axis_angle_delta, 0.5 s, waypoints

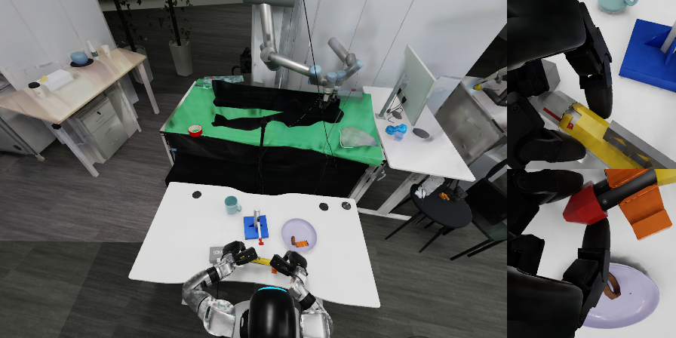R 263 -95 75, 0 47 -88, 99 -12 -7, 28, tips -10 66 131, -8 104 129, -48 45 62. L 285 93 79, -11 -44 -89, -99 4 10, 27, tips 5 -71 131, 6 -103 130, -40 -46 63. Camera -86 56 1163, 66 2 -75, 5 -100 2

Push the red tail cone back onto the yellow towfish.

right position: 0.2 0.6 -0.2; rotation: 0.73 0.23 0.64 0.8; gripper: 0.0; thumb: 0.0 0.0 0.0; index: 0.0 0.0 0.0
left rotation: -0.27 -0.95 0.15 0.3; gripper: 0.0; thumb: 0.0 -0.1 -0.1; index: 0.0 -0.1 0.0
